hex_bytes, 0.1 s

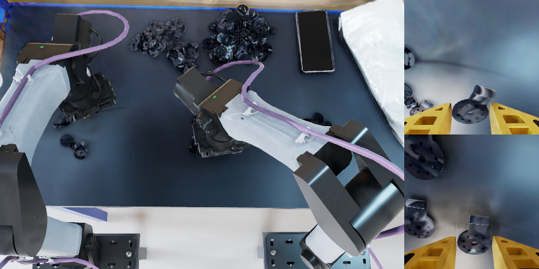R 33 830 216, -1 100 0, 99 1 16, 27. L -222 786 289, 0 100 9, 90 -4 42, 28. Camera 854, 0 96 28, 100 0 0

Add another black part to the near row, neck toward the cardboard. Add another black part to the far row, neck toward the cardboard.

800800800800800800D5D7EE83B805800800800D5F
